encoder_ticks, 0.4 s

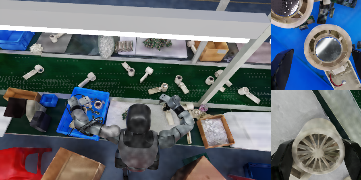R joints -64 -57 44 1 13 67 64, 302 -189 38, 11 20 -97, 82 -57 -2, 56. L joints -97 99 -117 33 -41 9 -63, 203 427 63, 7 -1 -100, -72 -69 -5, 73. Camera -189 15 1108, 50 3 -87, 10 -100 2
1325,1399,2545,2059,2201,2810,2780,56,949,3178,715,2428,1583,2150,1331,73

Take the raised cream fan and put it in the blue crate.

1107,1497,2515,2293,2198,2852,2831,15,790,3236,797,2239,1657,2365,1290,75
